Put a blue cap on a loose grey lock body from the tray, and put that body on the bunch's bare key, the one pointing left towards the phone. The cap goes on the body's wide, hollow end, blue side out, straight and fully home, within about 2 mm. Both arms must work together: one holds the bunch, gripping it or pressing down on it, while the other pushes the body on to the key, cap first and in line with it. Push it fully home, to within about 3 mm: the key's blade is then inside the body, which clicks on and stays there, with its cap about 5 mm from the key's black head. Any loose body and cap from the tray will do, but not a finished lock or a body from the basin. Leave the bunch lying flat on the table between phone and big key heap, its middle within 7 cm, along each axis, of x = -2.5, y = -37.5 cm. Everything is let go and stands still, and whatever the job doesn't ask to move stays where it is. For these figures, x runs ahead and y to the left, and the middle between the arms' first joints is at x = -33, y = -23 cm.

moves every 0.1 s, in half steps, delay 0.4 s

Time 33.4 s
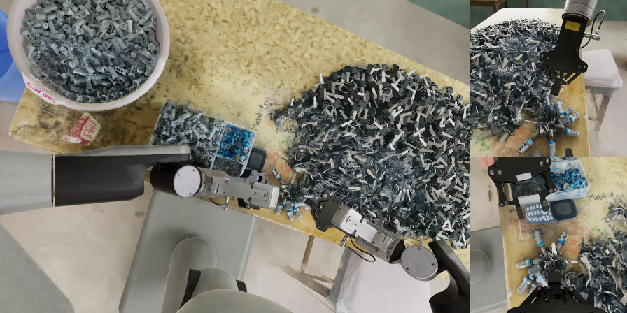C579 R580681230447575540552492585000e649601138 L553682236583555487484501401034e424620241

hold
hold
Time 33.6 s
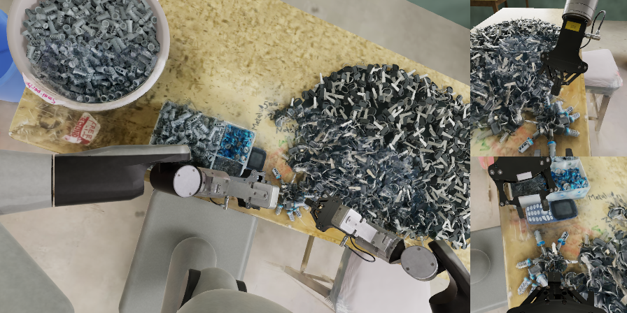C579 R580681230447575540552492585000e649601138 L553682236583555487484501401034e424620241

hold
hold
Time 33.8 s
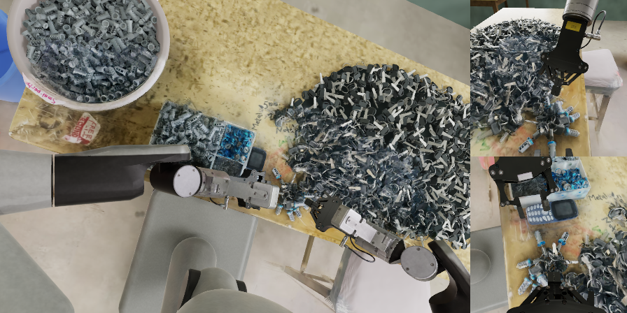C579 R580681230446575540552492585000e649601138 L553682236583555487484501401034e424620241

hold
hold
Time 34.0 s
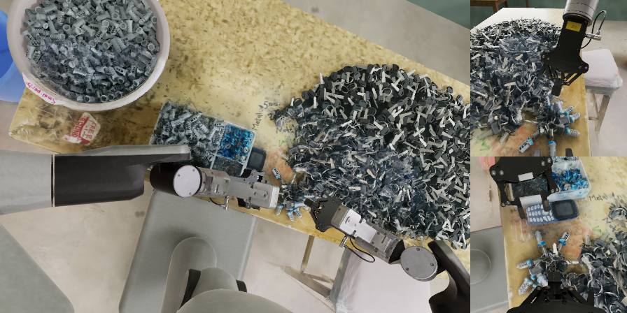C579 R580681230446574540552492585000e649601138 L553682236583555487484501401034e424620241

hold
hold
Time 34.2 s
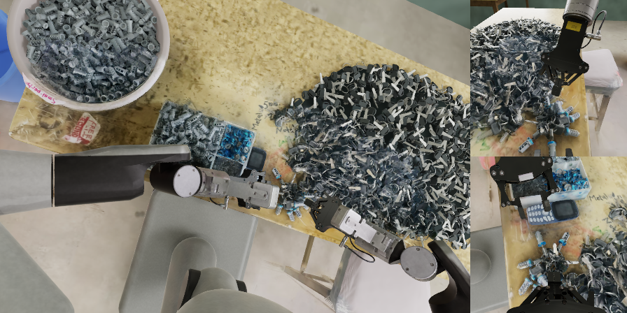C579 R580681230446574540552492585000e649601138 L553682236583555487484501401034e424620241

hold
hold
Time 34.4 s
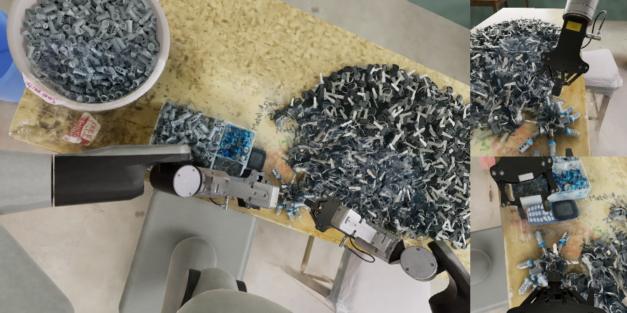C579 R580681230446574540552492585000e649601138 L553682236583555487484501401034e424620241

hold
hold
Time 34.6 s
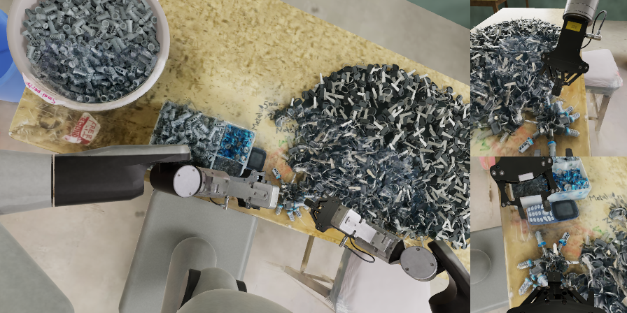C579 R580681230446574539552492585000e649601138 L553682236583555487484501401034e424620241

done
